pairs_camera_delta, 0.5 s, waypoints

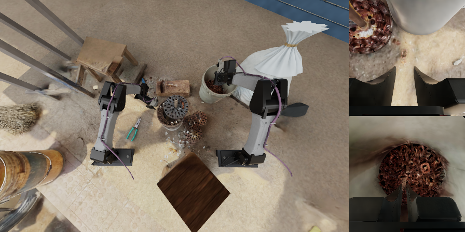R 330 -270 804, -8 -34 94, 99 -12 5, 8. L -155 -74 863, 70 48 52, -44 87 -21, 34. Camera 884, 0 -24 -97

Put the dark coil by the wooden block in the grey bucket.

R: position x=+3 y=+15 z=+46 rotation rx=-1.2 ry=+0.7 rz=-0.6 grip=-8 | L: position x=+1 y=+1 z=+0 rotation rx=-0.8 ry=+0.1 rz=-0.5 grip=+1
